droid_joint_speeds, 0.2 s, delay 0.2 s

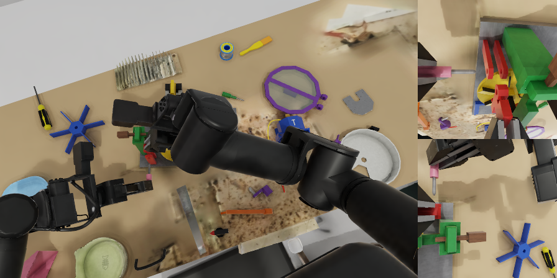R joints -41 -4 52 -100 28 82 66, 451 79 149, 17 46 -87, 94 -34 0, 10. L joints -26 47 -31 -92 98 72 3, 372 135 84, 2 -74 -67, -24 -66 71, 14. Camera 167 39 822, 33 -14 -93, -38 -92 0

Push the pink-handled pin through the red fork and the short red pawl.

[0.07, 0.02, -0.03, 0.08, 0.00, -0.10, -0.06, 1.00, 0.00, 0.00, 0.00, 0.00, 0.00, 0.00, 0.00, 1.00]
